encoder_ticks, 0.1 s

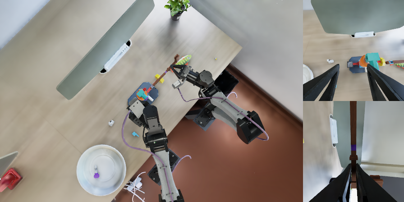R joints -13 57 18 34 -24 -93, 337 -227 237, 98 19 -9, 8 4 100, 10. L joints -36 77 76 -43 -22 -21, 339 55 293, 75 -9 -66, -10 -100 2, 59. Camera 240 50 1176, 7 -7 -100, -75 -66 0
1898,2699,2249,2435,1777,986,10,1640,2924,2907,1556,1802,1804,59

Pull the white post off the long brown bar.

1915,2743,2262,2537,1789,988,0,1597,2963,3005,1471,1772,1776,60
